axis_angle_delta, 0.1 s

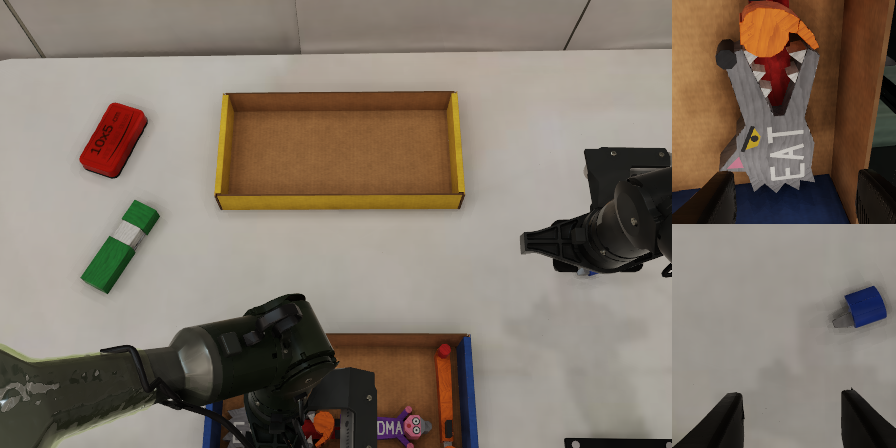R 268 -271 128, 17 0 -99, -1 -100 0, 39. L 91 73 96, -12 17 -98, -99 1 12, 53. Camera -9 -11 857, 40 2 -92, 0 -100 -2

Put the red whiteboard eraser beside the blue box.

right position: 0.0 0.0 0.0; rotation: -0.01 0.89 -0.47 0.1; gripper: 4.0
left position: 0.1 0.0 0.1; rotation: 0.68 -0.71 0.21 0.6; gripper: 5.3
